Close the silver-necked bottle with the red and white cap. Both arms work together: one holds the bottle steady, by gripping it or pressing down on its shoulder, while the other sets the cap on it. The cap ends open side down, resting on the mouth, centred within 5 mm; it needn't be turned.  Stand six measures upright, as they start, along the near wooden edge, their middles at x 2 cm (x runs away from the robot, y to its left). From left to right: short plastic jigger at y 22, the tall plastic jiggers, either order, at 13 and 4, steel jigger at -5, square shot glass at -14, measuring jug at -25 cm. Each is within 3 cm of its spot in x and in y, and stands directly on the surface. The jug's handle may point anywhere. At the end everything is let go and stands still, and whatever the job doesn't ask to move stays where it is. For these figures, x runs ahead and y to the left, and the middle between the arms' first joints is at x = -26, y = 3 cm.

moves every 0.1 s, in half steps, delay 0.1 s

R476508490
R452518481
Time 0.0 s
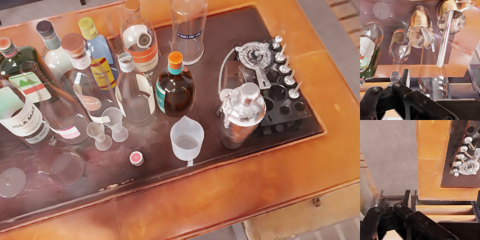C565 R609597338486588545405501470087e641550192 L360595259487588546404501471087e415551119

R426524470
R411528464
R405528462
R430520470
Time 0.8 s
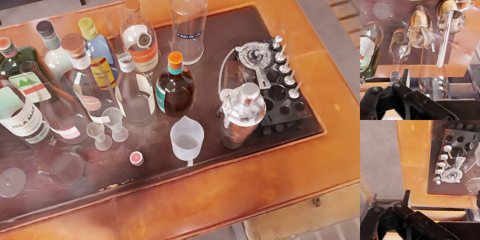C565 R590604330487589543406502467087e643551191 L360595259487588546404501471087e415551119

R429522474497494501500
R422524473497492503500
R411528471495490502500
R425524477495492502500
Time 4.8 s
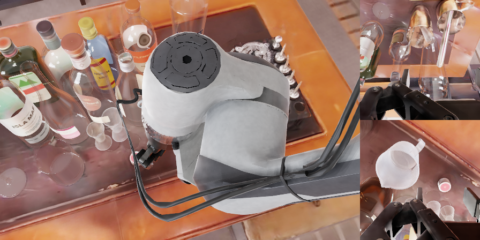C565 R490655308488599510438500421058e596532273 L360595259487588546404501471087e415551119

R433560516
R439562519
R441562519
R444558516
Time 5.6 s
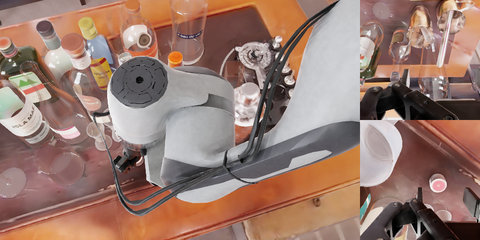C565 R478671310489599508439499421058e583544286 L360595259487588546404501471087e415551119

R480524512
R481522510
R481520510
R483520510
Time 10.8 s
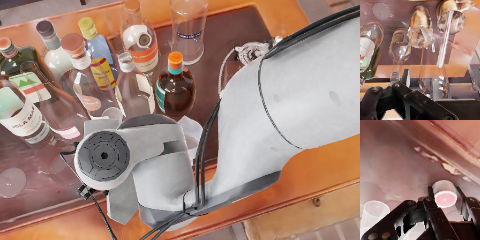C565 R454688303477595519438500421031e564561282 L361595259487588545404501471087e415551120

R516410513 L583524557504500500500
R529402520 L591528564
R535424514498498495490 L568522551
R544426513497494492490 L567522553508500497500
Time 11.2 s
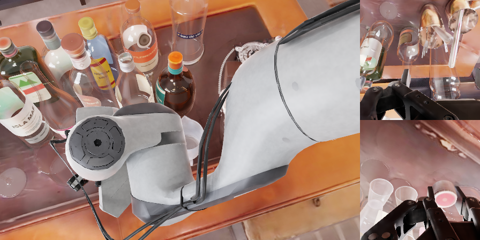C565 R451678306474594520437499422031e567557282 L371598265486588546404499471087e414550120

R549426511497490492490 L570522556512502498500
R551416514497488492490 L581526562513502499500
R548430510497490492490 L569524549510502497500
R549426511497490492490 L571524550512502498500
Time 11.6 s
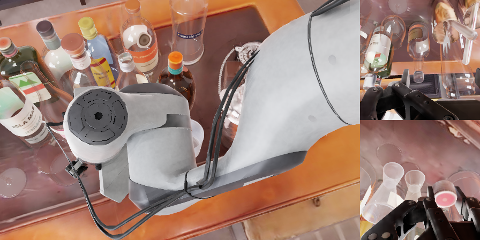C565 R453666311473594519440499420031e573551283 L381602272485585550404499473087e413548122

R550422509497488492490 L574524553513504499500
R551414512497486492490 L586526560517504500500
R549430507499488493490 L571524548513504499500
R550428509499486493490 L573526549513504499500
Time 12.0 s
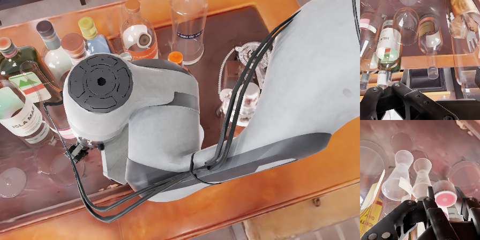C565 R455657314473595518443499418031e577547283 L389604278484582555403499474087e412546125

R551428507499484493490 L576526552516504498500
R551420512497482492490 L587528558518504499500
R547434506497486492490 L571526548514504497500
R549432511499484493490 L573528549514504497492
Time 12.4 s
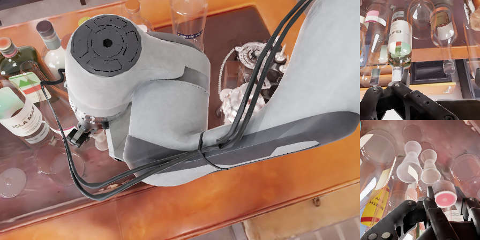C565 R458646319472595516449499414031e583543282 L400607285483577562403498477087e413542130

R548432515499484493490 L576526552518506499492
R550426520499482493490 L585530556520506499494
R544440513499484493490 L566526546516504498500
R544438520499484493490 L562528549516502498493
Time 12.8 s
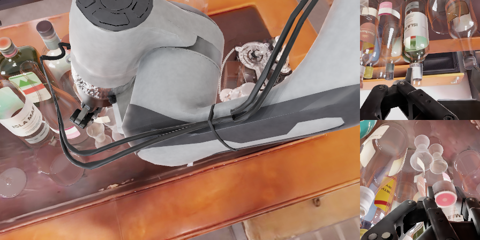C565 R460638323471595515453500412031e587540282 L410610290485571568402498480079e416538135

R542438525497484492490 L563526553518502499493
R540432535496484494490 L576528558520504499495
R535444527496486494490 L561522548513502499500
R535448531496488494490 L565520552514504497494
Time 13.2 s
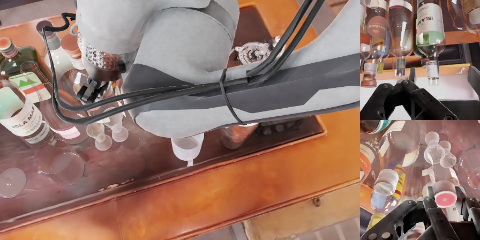C565 R464629329471595514458501409031e591538281 L418614296485565575402498482072e423536143

R535450536496488494490 L572518557516504498494
R536448545496488494490 L582520563520506497495
R530456533495490496490 L565518552516504498500
R529460531495492496490 L567518553514504497494
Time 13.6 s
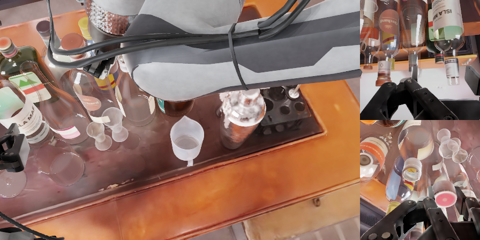C565 R467623338471595514461502408031e593537282 L428617302486558580401498484066e434537152

R527462530495492496490 L571516554517504496494
R527462535495492496490 L582518559519504497495
R523470524494494498490 L564512549515502495500
R519490512493494497490 L562510549516502498494
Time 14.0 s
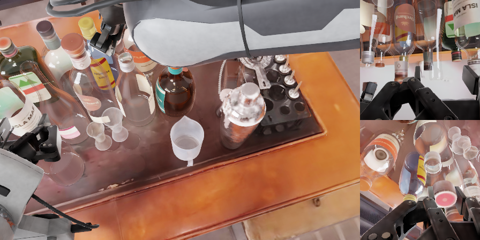C565 R470617346472595514462502408031e594537284 L439622309488553584401498487060e446542161

R513510501493494497490 L568508551518502499494
R510522496493494497490 L576512556518502499494
R507520492494494498490 L559508545516500498500
R507514492494494498490 L561508548515500500500
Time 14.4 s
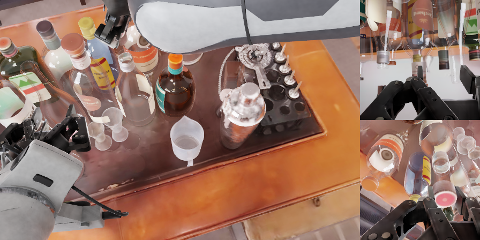C565 R471618348472595513462502408031e594538284 L447624314490548587401499489053e454547166

R506506491496494499490 L565510552516500498500
R506500491496494499490 L576514558516502498500
R506498491496494499490 L562510549513500499500
R506498491496494499490 L561512552510500497500
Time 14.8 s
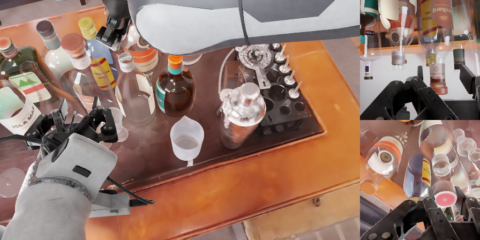C565 R471620348473595513462501407031e594538285 L458627321490544589401499490053e463556169

R506498491496494499490 L561512552508498497500
R507498494 L561516552505498498500
R507498494 L556516548
R504496495 L539512537
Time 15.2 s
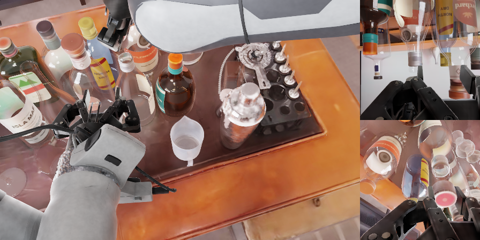C565 R471620347472596511464501407031e594538285 L465629326491542591400498491053e467562172

R501496496 L532512534
R501496496 L524512531501496496500
L523514529500496496500
L521512528500496496500
